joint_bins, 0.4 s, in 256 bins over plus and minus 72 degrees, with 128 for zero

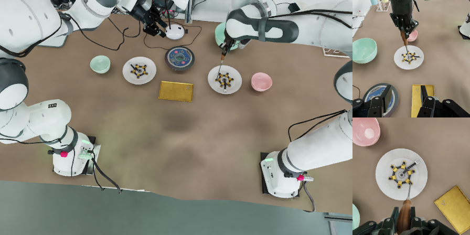R joints 18 7 17 -114 -3 121 164, 484 -202 272, 2 0 -100, -79 61 -1, 23. L joints 27 -16 -56 -122 -63 123 91, 447 98 411, 4 -70 -71, -100 -3 -2, 49. Camera -230 -12 1044, 40 3 -92, 9 -100 1

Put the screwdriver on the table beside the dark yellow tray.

127 125 128 131 131 124 120 0 125 146 118 129 137 148 126 139
